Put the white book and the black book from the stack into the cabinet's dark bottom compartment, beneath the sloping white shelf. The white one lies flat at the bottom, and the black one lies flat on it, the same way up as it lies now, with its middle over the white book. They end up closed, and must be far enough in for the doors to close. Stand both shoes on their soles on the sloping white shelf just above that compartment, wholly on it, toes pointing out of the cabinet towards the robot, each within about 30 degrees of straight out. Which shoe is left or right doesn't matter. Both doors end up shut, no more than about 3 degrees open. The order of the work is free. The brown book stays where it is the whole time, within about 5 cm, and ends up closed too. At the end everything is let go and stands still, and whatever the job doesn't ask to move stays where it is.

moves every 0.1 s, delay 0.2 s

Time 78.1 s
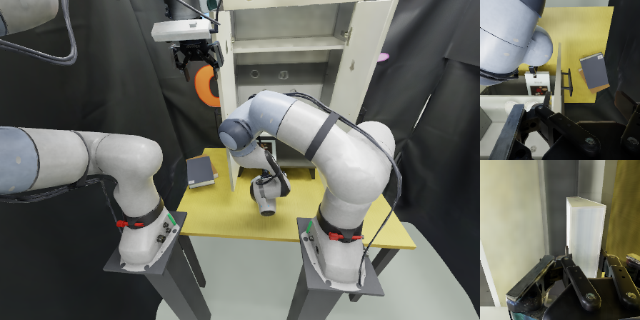C536 R525678483505494600500600506038e502566393 L467540413502597523400500509088e407509299

R498498499
R498498498
R498498498
R499498498
R499498498
R499498498
R499498498
R500498498
R501498499
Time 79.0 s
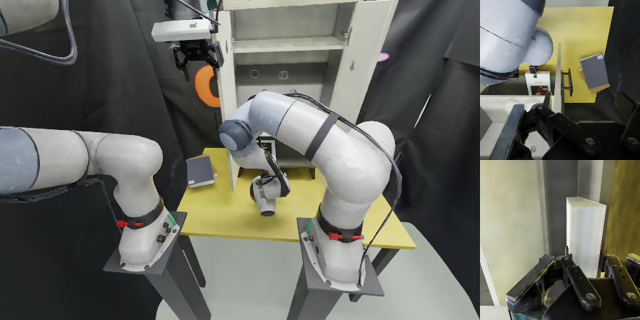C536 R524679483505494600500600506038e502567393 L467540413502597523400501509088e407509299

R502498499
R502498499
R502498499
R502498499500500500524
R502498500500500500524
R501498500500500500524
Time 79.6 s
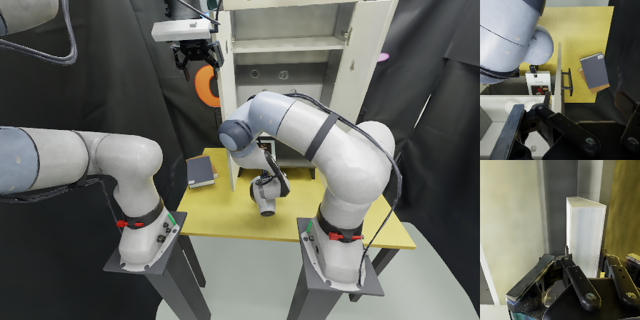C536 R524679483504494600500600506038e501567393 L467540413503597524400501509088e407509299

R501500499499500500518
R500505491497501500506
R499508482497501500500
R497508466
R495507451
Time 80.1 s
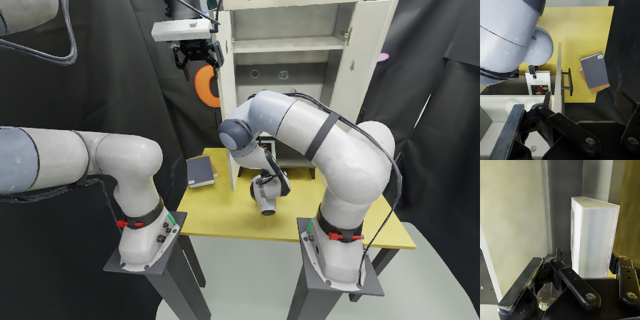C536 R524676483504492600500600508061e501566392 L467540413503597524400501509088e407509299

R489509434497502501500
R483510424496502500500
R476512417494503500500
R471513415493503500500
R468513415493503500500
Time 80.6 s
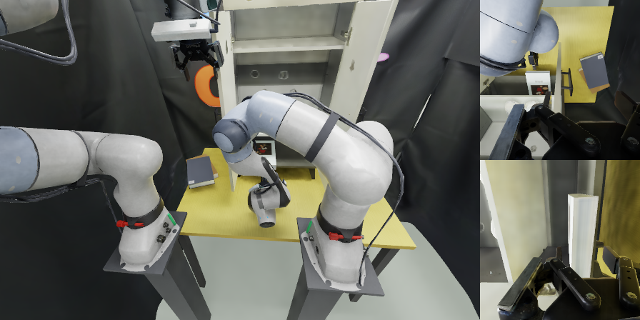C536 R520678464504494600500600506061e497565386 L467540413503597524400501509088e407509299

R467513417493503500500
R461514426493500499500e490497479
R455516434492497497500e491499480
R444517448493492497500
R436517459493488496500
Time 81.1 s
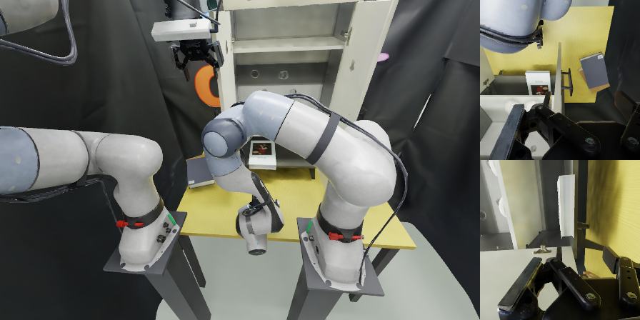C536 R506682433501502600497600498061e491562375 L467540413503597524400501509088e407509299

R426517473494484497500
R417520483494480497500
R416523496494481497500
R419524507494484496500
R422523521495487495500
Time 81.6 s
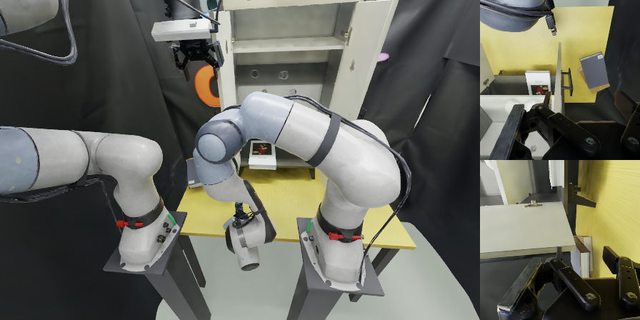C536 R484684420483506598499600493061e488561366 L467540413503597524400501509088e407509299

R424522530495489495500
R425521535495490496500
R426521537495490496500
R430522539496491496500
R434524540496493495500
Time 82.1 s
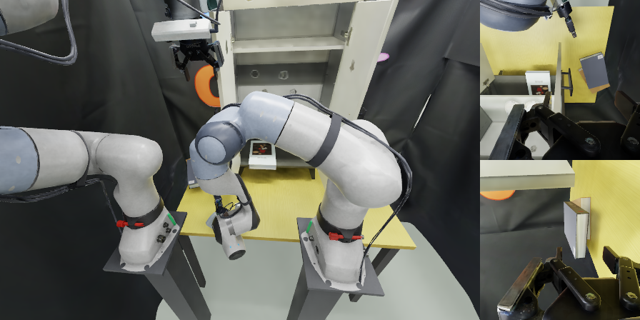C536 R456687425465511593502599489061e488560366 L467540413503597524400501509088e407509299

R446527544496496495500
R456531547497498496500
R472535551497502496500
R484538553498505496500
R494539553498507497500
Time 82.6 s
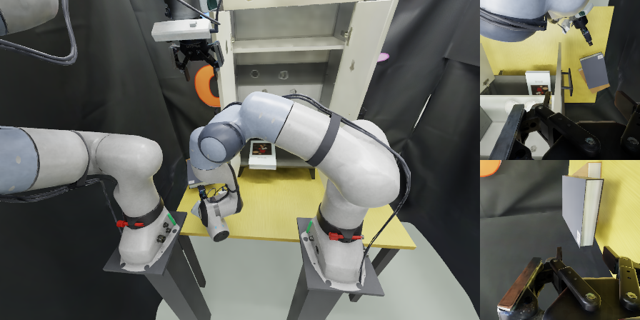C536 R432688441457516589505599485061e489562371 L467540413503597524400501509088e407509299

R500538553498509497500
R502535544498508497500
R502531535498507497500
R501527522498506497500
R500523512498504497500
